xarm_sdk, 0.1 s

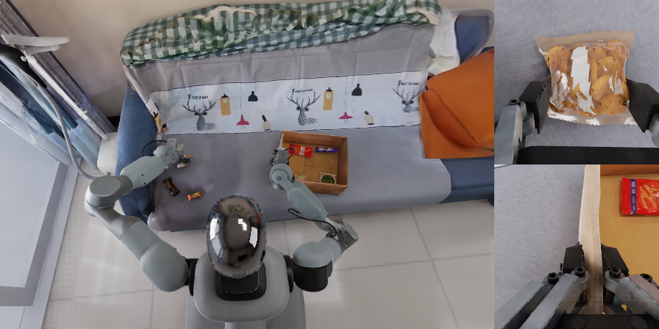R 584 -197 89, 68 -9 -73, -17 -99 -3, 10. L 621 320 12, 38 -7 -92, -17 -98 0, 61. Camera -84 -27 1313, 46 0 -89, -3 -100 -1
right.set_servo_cartesian([583.5, -196.5, 89.4, -177.5, -43.2, -11.4])
right.set_gripper_position(96)
left.set_servo_cartesian([620.9, 319.6, 12.1, -179.9, -22.7, -10.0])
left.set_gripper_position(562)

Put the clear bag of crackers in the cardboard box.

right.set_servo_cartesian([581.1, -192.7, 89.9, -177.6, -43.2, -10.5])
right.set_gripper_position(0)
left.set_servo_cartesian([620.6, 319.4, 18.0, -179.8, -22.7, -10.0])
left.set_gripper_position(488)
